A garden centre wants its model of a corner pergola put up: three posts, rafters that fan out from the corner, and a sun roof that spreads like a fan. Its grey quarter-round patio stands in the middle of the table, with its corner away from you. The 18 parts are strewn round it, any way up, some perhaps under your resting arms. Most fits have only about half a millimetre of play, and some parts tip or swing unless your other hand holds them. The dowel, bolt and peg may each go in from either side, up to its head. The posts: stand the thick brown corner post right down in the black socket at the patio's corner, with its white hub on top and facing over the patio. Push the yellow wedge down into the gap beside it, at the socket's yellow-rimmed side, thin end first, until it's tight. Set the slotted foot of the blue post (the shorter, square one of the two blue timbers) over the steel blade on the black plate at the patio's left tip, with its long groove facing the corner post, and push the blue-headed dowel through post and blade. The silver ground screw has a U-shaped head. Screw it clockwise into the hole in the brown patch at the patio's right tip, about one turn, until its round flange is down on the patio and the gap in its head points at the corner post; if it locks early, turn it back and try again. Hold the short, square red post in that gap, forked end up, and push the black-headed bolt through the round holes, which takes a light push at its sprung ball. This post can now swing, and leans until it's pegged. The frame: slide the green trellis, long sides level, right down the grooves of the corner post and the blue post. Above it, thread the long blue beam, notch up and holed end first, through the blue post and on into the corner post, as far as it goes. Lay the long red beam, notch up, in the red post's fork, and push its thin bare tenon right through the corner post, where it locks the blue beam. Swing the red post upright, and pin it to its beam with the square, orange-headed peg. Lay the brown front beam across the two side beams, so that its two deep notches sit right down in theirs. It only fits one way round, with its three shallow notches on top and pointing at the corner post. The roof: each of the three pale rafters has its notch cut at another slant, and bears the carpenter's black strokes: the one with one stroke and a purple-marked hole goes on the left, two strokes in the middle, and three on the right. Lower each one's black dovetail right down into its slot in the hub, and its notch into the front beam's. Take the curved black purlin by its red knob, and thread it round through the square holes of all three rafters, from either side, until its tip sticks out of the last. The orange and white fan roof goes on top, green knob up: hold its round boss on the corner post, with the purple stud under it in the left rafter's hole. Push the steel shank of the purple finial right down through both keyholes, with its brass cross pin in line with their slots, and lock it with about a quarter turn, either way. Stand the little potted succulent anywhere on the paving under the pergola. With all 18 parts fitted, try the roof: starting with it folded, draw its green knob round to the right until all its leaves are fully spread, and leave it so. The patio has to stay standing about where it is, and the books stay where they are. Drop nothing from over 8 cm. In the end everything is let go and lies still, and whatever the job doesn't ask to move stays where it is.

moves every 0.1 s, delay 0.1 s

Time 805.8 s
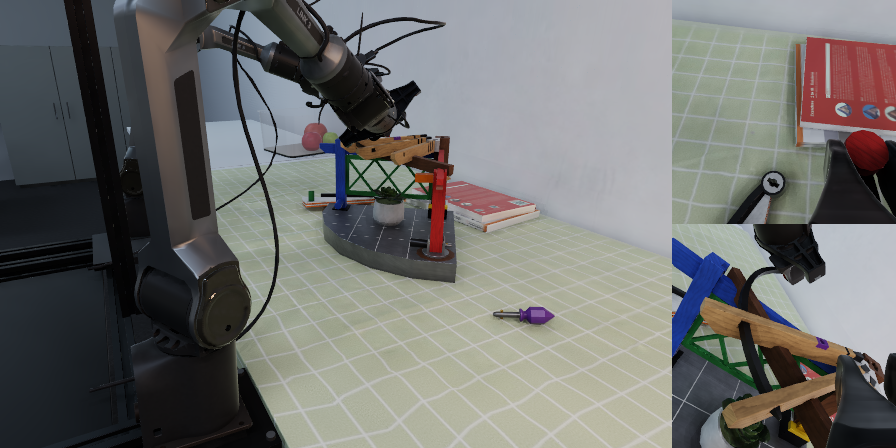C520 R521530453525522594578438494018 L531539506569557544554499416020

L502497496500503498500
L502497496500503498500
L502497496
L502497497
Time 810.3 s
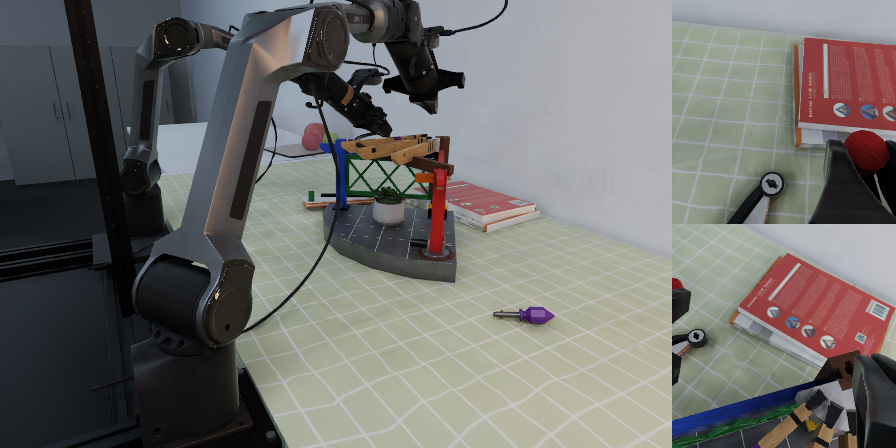C520 R545527474542564565587491452000 L531539506570556543553499415020

R496514503497500507500 L502497497
R498514501498500505500 L502497497
R498514502498500505500 L502496497
R498515502498499505500 L502497497
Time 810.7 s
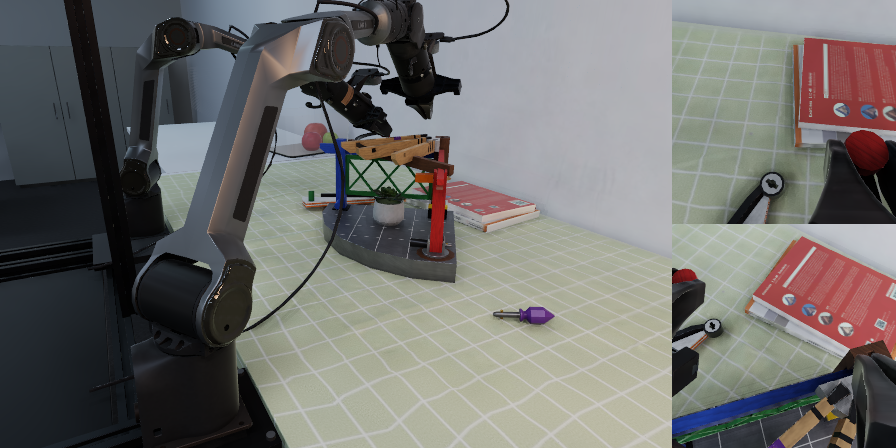C520 R543530475537568564588497453000 L531539506570556543553499415020

R498515502498499505500 L502497497
R500512501498500503500 L502496497
R502508500 L502497498
R503506499 L502497497
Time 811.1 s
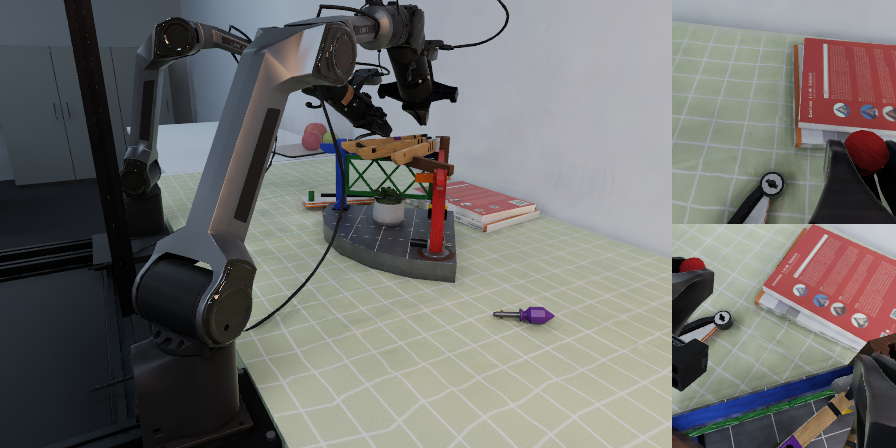C520 R542533476533570563589500454000 L531539506570556543553499415020

R503505499 L502496497
R503506499 L502496497
R503505499 L502497497
R503506499 L502497497
R503506499 L502497497
R503506499 L502497497
R503506499 L502497497
R503506499 L502497497
R503505499 L501497498
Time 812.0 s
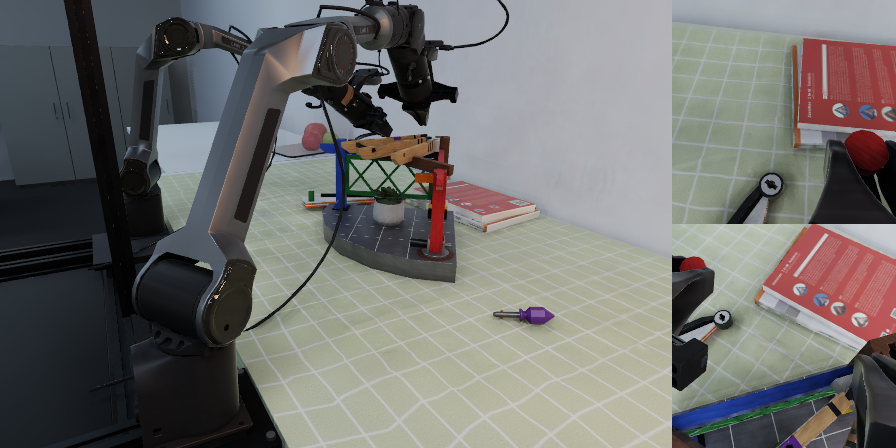C520 R542533476533570563589500454000 L531539506571556543553498415020

R503504499 L501497499
R502503499 L501498499
R502501499 L501498499
R502501499 L501498499
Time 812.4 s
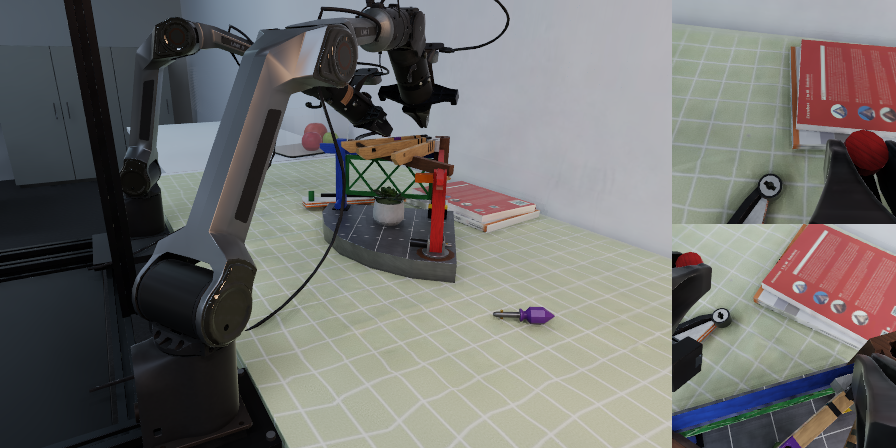C520 R542534476533571563589500454000 L531539506571556543553498415020

R501501499 L501498499
L501498500
L501498499
L501498499
L501498499
L501498499
L501498499
L500498500
R501504500
R501507500
R500508500
R500507501
R501504501
R501501502
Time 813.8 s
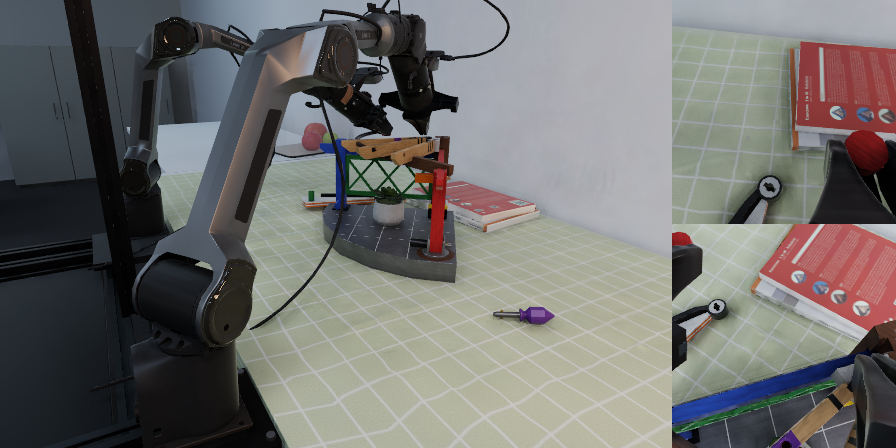C520 R542537475532572561588500453000 L531538506572555542552498415020

R501500502
R500498502503499499500
R500499502503499499500
R501498501
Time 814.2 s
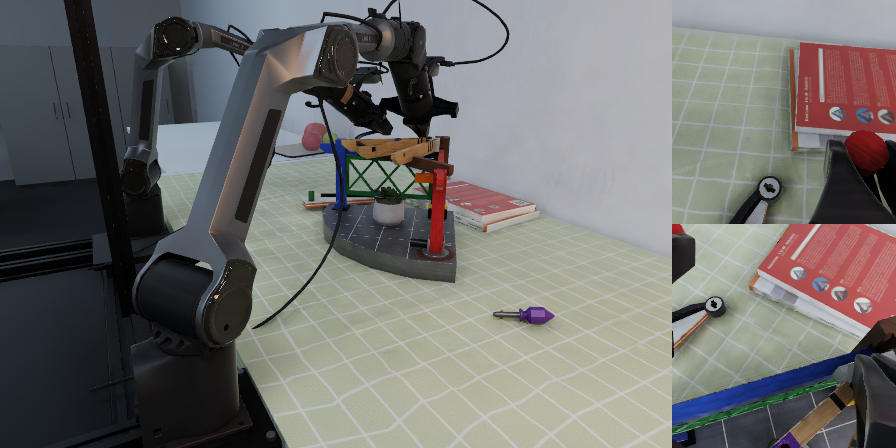C520 R542539475532572561588500453000 L531538506572555542552498415020

R500498501
R499498501
R499498500
R499498500
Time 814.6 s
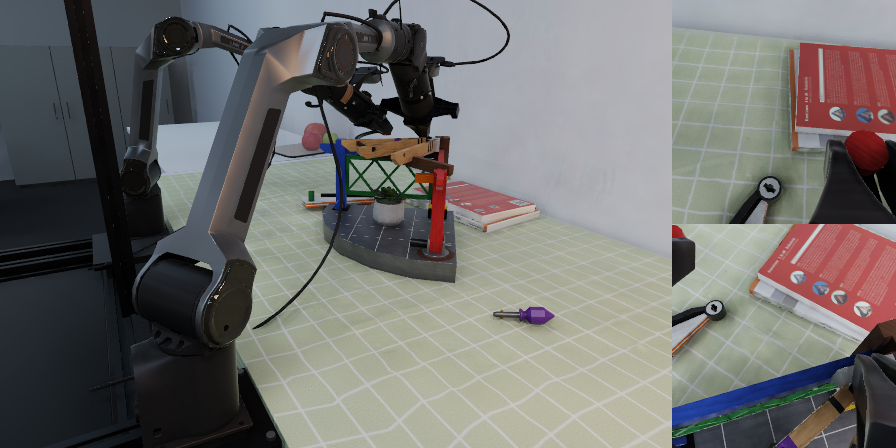C520 R543539475533571562588500453000 L531538506572555542552498414020

R499498500
R499498500
R499498500
R499498500
hold
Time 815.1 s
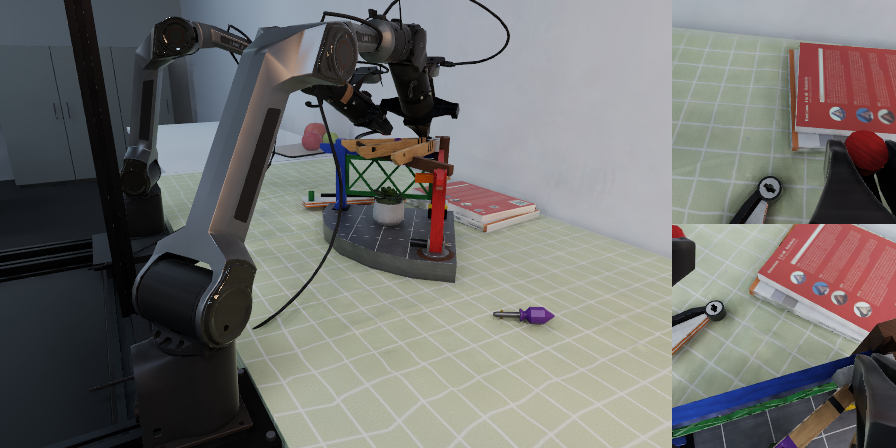C520 R543539475533571562588500453000 L531538506572555542552498414020

R499498500
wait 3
R499490499
R499481497
R501473494500501499500
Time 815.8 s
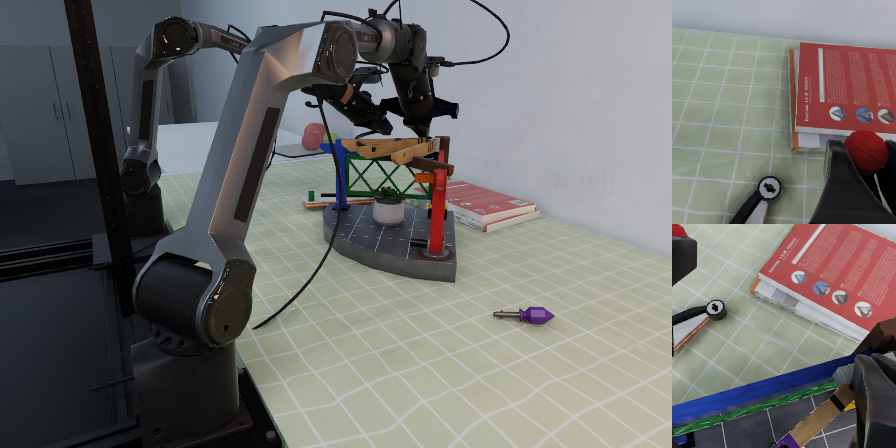C520 R542539475532571562589500454000 L531538506572555542552498414020

R504469492501502498500
R516473484502506495500
R527479477503509493500
R533484473504511491500
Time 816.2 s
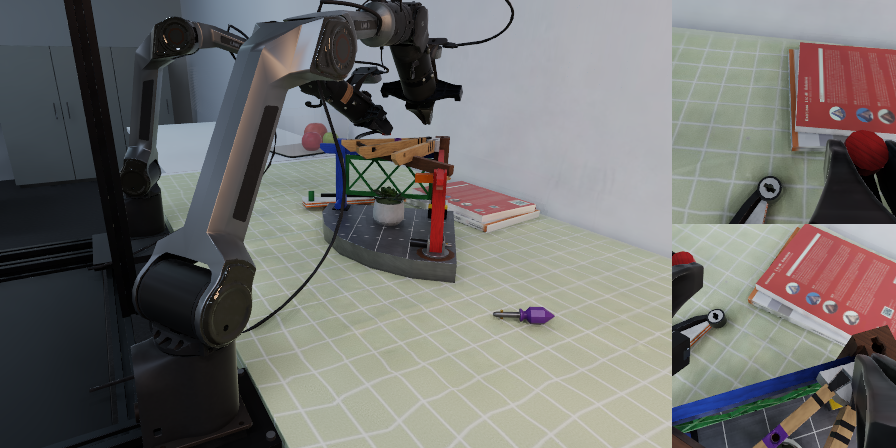C520 R544531472535570562588499452000 L531538506572555542552498414020

R535486471505511490500
R533486470505511489500
R531484471506510489500
R528483468506509488500
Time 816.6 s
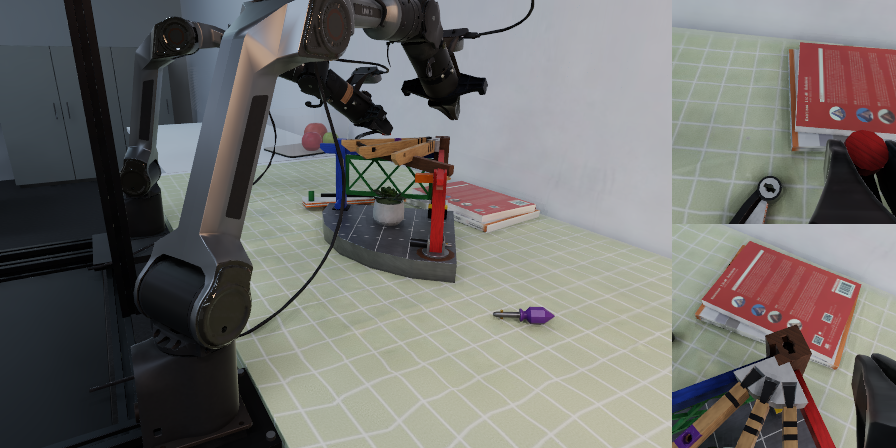C520 R555528462549563560581492442000 L531538506572555542552498414020

R525482466506508487500
R523483466506507488500
R518483464507506487500
R514484462507504487500
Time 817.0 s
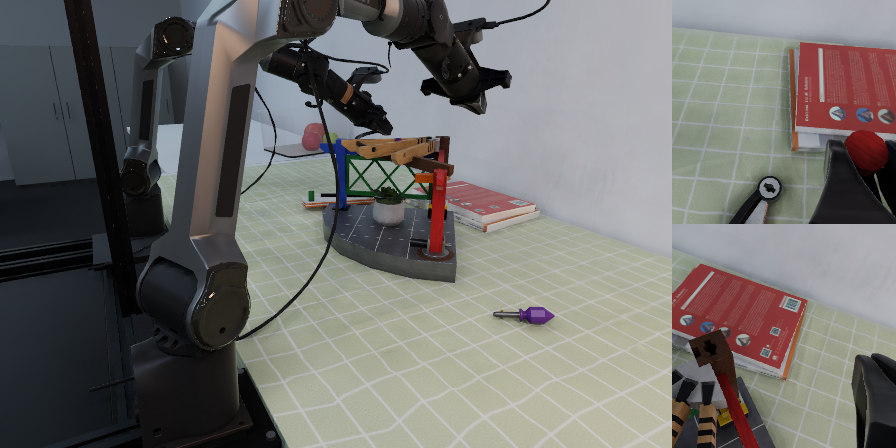C520 R563524450562553558574486434000 L531538506572555542552498414020

R510485464506503487500
R504487464506501487500
R497490463507499487500
R495492469506498489500
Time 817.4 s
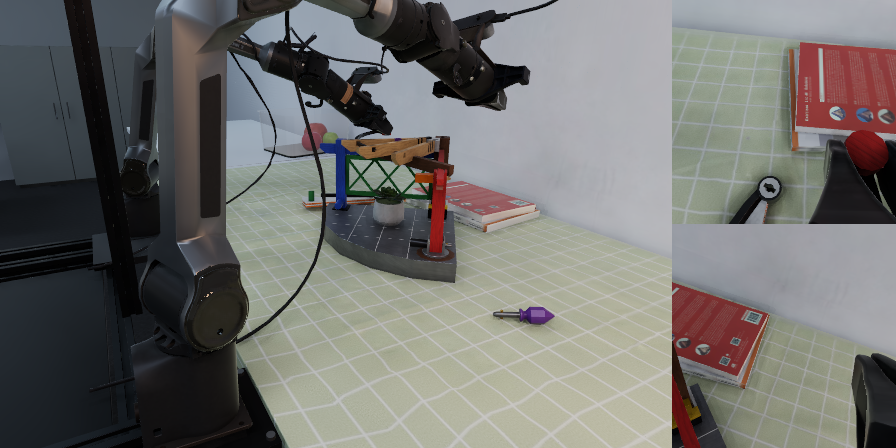C520 R567521439570543558569481431000 L531538506572555542552498414020

R487497473506496490500
R480502474506493491500
R480503479505493493500
R476509485506491496500
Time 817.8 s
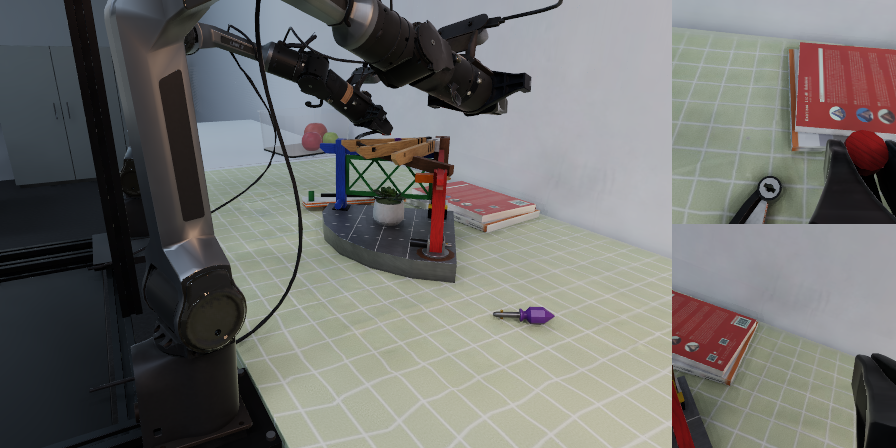C520 R562521426572530563569477432000 L531538506572555542552498414020

R471514489506489497500
R469517490506488499500
R467520493505487501500
R466520496505487503500
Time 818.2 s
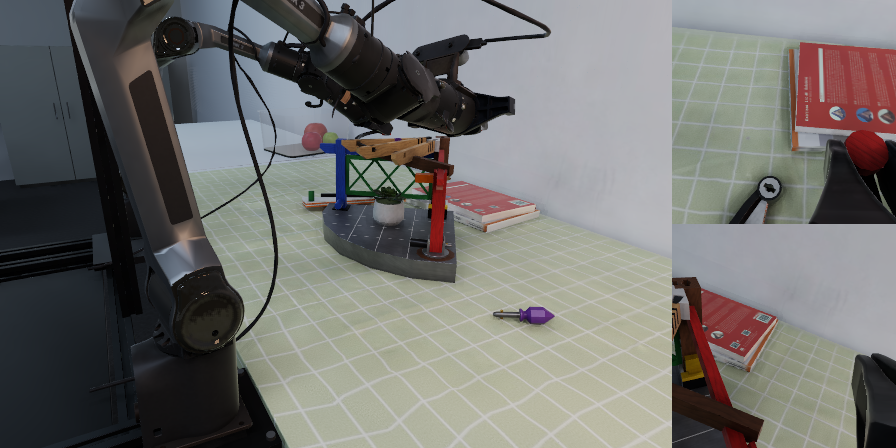C520 R553527421565525571576479438000 L531538506572555542552498414020

R467519498505488503500
R476513499504491503500
R480509500504492503500
R482508500504493503500
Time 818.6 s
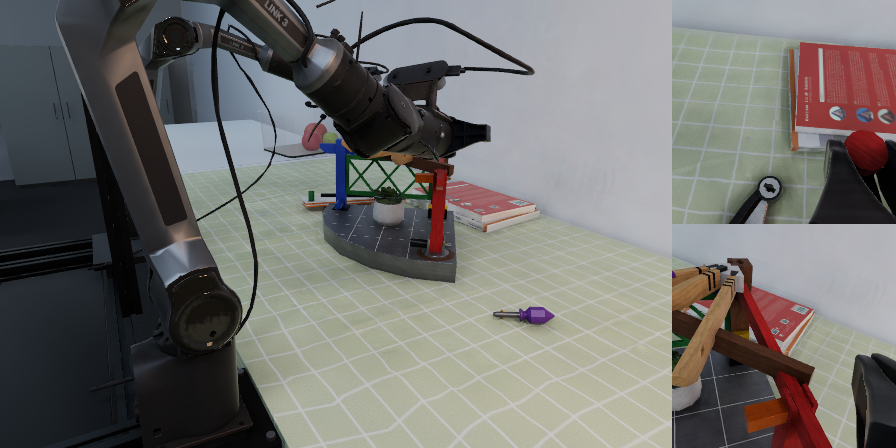C520 R543532419556524579583483446000 L531538506572555542552498414020

R481508500503493503500
R484507500503494503500
R487505501502495503500
R489505501502496503500
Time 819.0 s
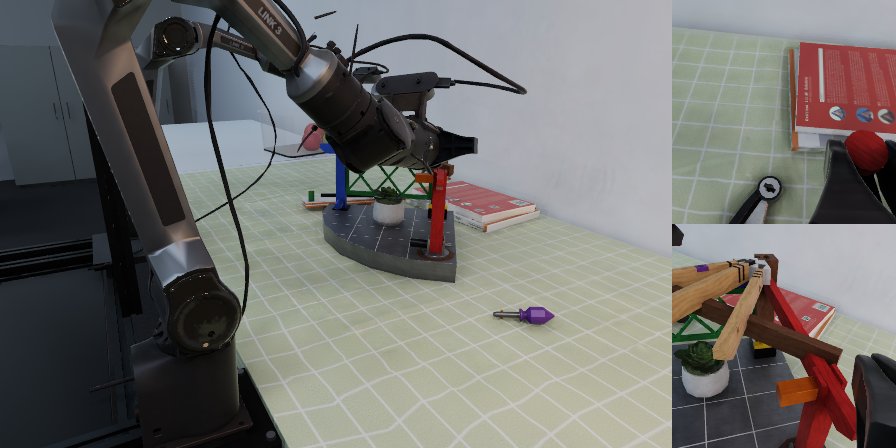C520 R537535419550523584587488452000 L531538506572555542552498414020

R490504501502497502500
R491504500502497502500
R491504500502497502500
R492503500502497502500
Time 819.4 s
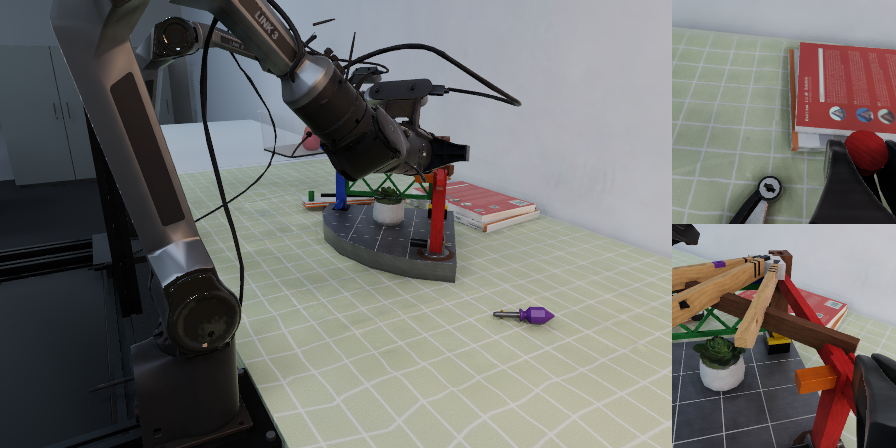C520 R534537419547522585588491454000 L531538506572555542552498414020

R494502501
R497500502
R498500502
hold
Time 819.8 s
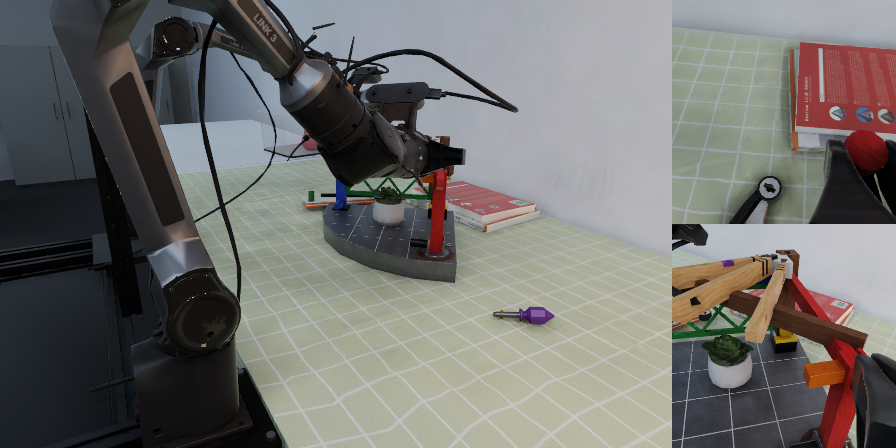C520 R532537418545522586589492455000 L531538506572555542552498414020

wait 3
L500501498500499501500
L500502496500499502500
L500502495
L500501494500498502500
L500500494
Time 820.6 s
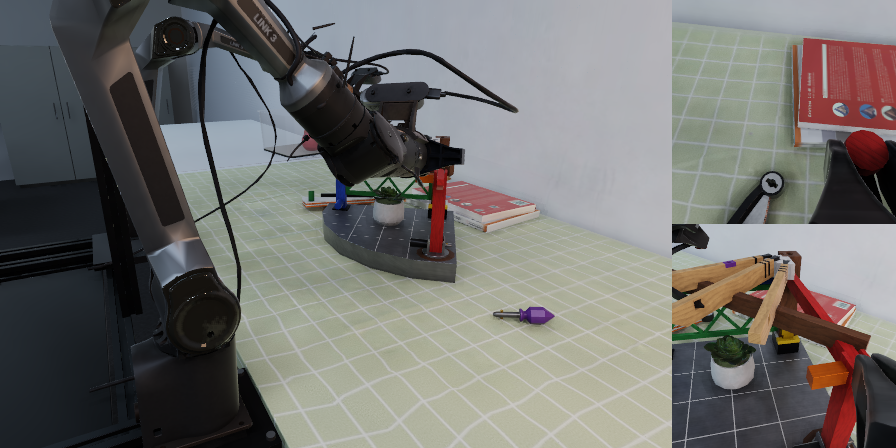C520 R532537419545522587589493456000 L531539506570556543553499415020

L500500494500498501500
L500500494
L499499494500498500500
L499499494501498500500
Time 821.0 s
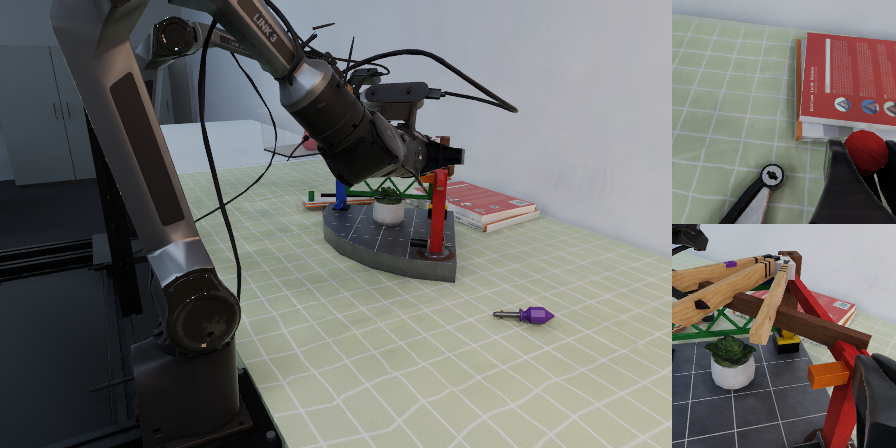C520 R532537419545522587589493456000 L530539505568558545555499417020

L499498494501497500500
L499498496
L500498497
L500498498
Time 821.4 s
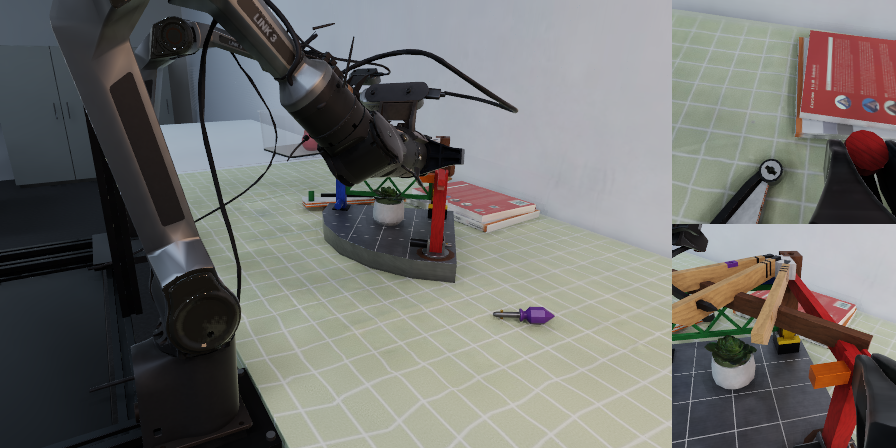C520 R532537419545522587589493456000 L530539504567558547558499418020

L501498498
L501498498
L501498498
L501498498
L501498499
L501498499
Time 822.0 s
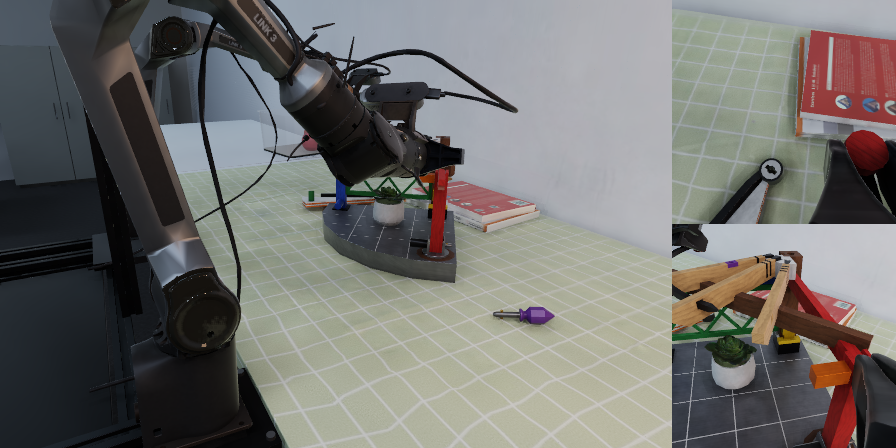C520 R532537419545522587589493456000 L529539504567558547558499418020

L501498499
L501498499
L501498499
L501498499
L499498498
L498498498500499499500
L497498498500498499500
L496498498499497499500
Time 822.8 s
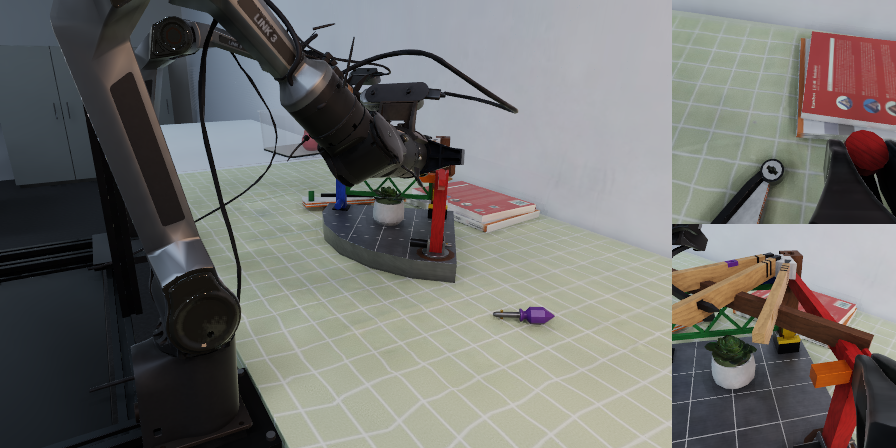C520 R532537419545522587589493456000 L529539504567557548558500419020

L495499497499497500500
L494500497499496500500
L494499497500496500500
L494499497500496500500
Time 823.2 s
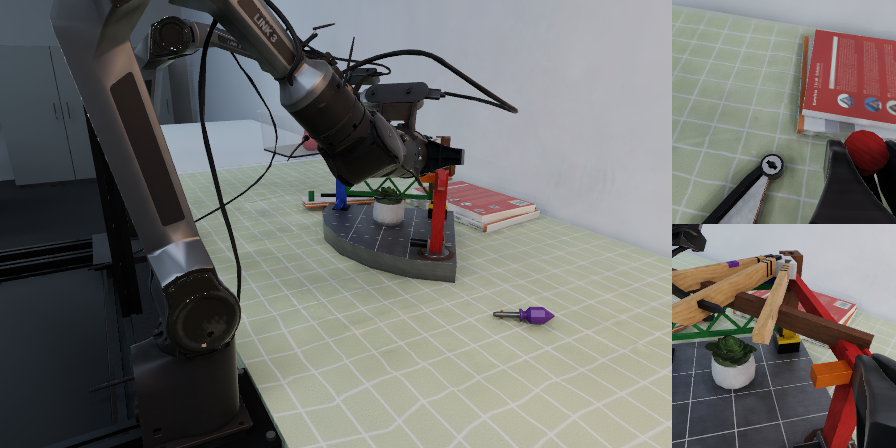C520 R532537419545522587589493456000 L529539503565558549561499420020

L494499498500497500500
L494499498499497500500
L495499499
L497499499
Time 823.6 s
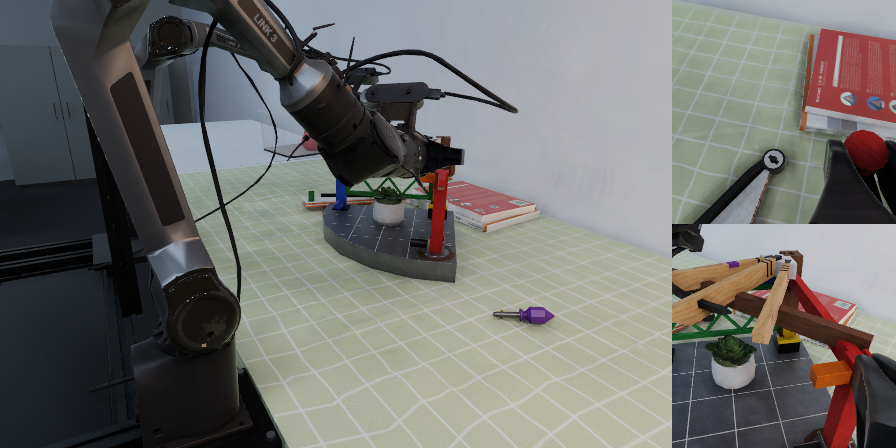C520 R532537419545522587589493456000 L528539502563557552563500423020

L498499500
L498499500
L498499500
L498499500
L498499500
L498499500
L498499500
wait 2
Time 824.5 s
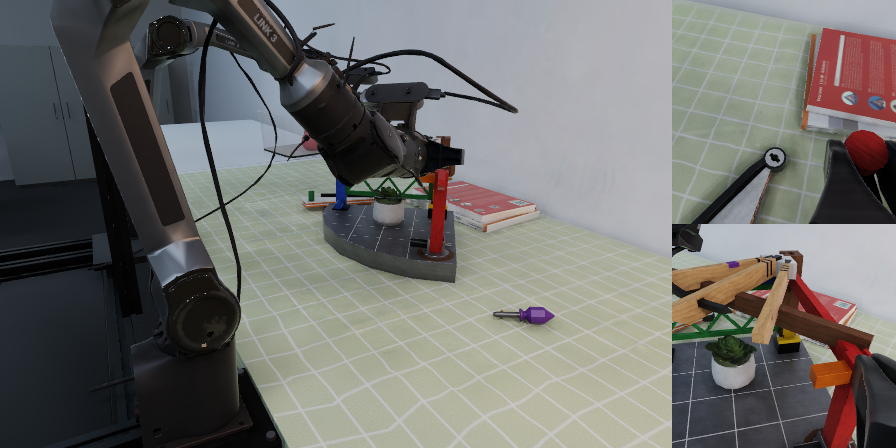C520 R532537419545522587589493456000 L527539502563558552564499423020

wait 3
L499501499500499500500
L498501498500498500500
L497501497500497500500
L497500497501497500500
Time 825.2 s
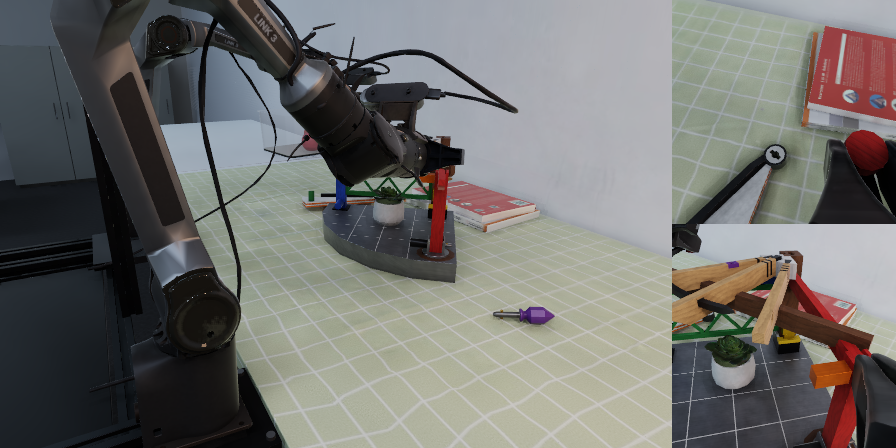C520 R532537419545522587589493456000 L527539501562558553565499424020

L496500498501497500500
L496500498501497500500
L496500498501497500500
L497500498501497501500
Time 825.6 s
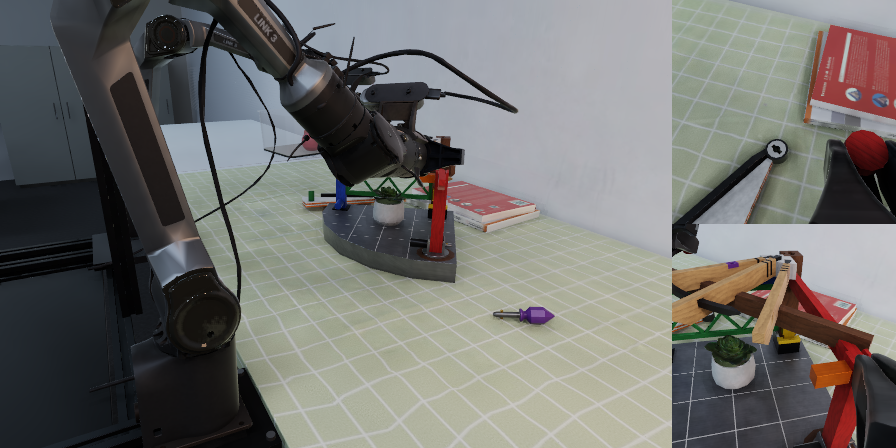C520 R532537419545522587589493456000 L525539501561558555568498427020

L497500497501497501500
L497499497501497501500
L498499496501497500500
L499499496
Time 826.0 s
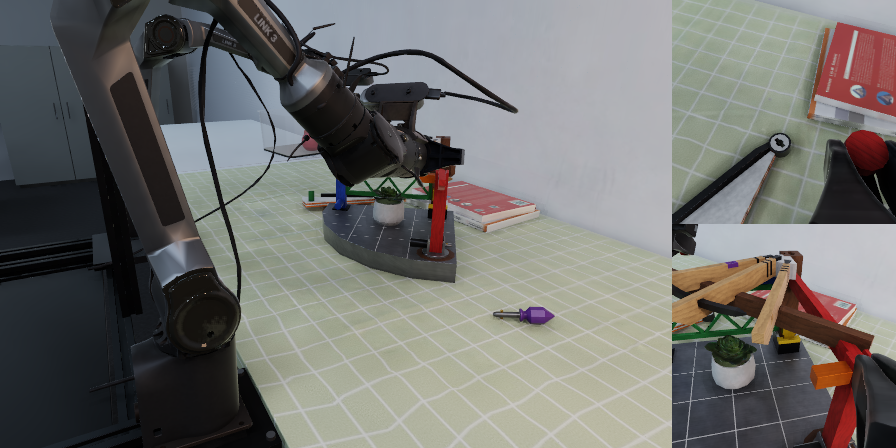C520 R532537419545522587589493456000 L524539500558558557571498429020

L500499497
L501499498
hold
hold
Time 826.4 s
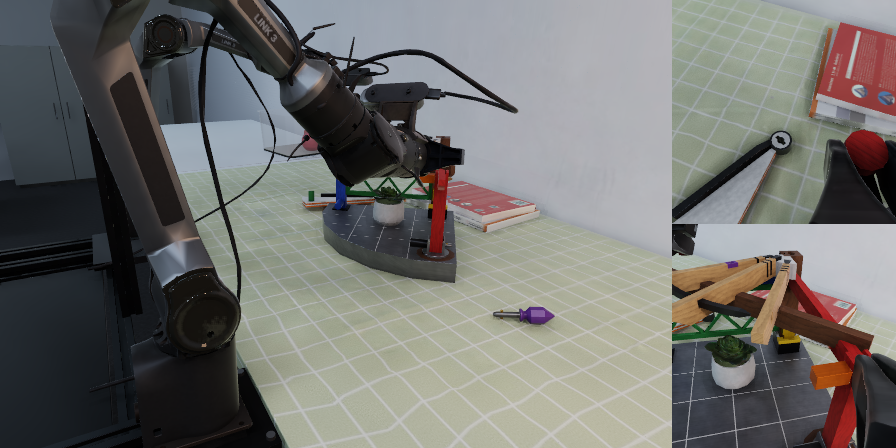C520 R532537419545522587589493456000 L524539499558558558572498430020

hold
hold
hold
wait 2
L500500498500499501500
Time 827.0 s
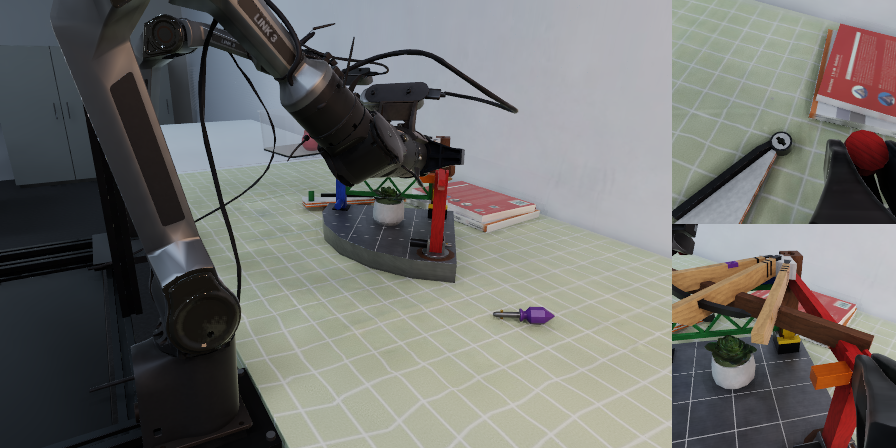C520 R532537419545522587589493456000 L524539499558557558572499430020

L499500497
L499500497500498501500
L499502497
L499502497499498501500
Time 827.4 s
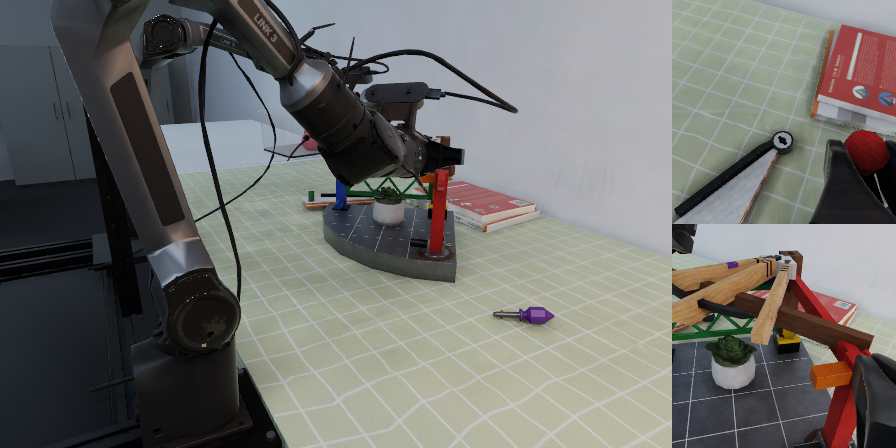C520 R532537419545522587589493456000 L523538499557557559572500431020

L499503497
L499503496498497500500
L499504496498497500500
L499504496498497500500
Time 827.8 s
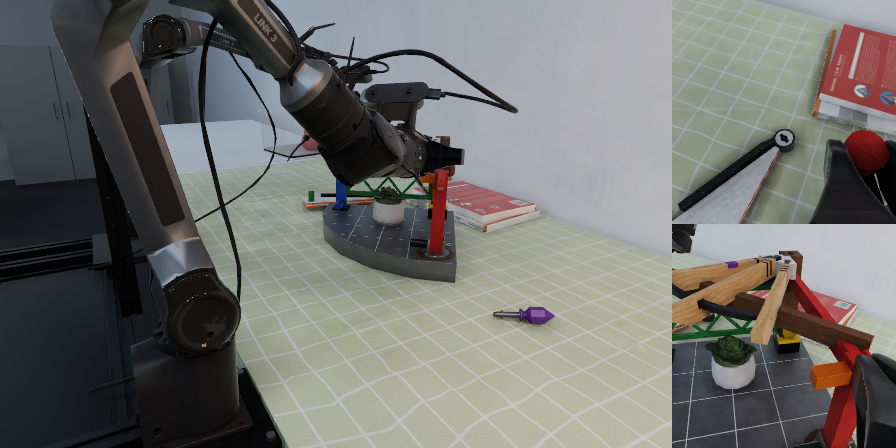C520 R532537419545522587589493456000 L523538498555557560573500432020

L499504496498497500500
L499504496498497500500
L499504496499496500500
L500504497499497500500
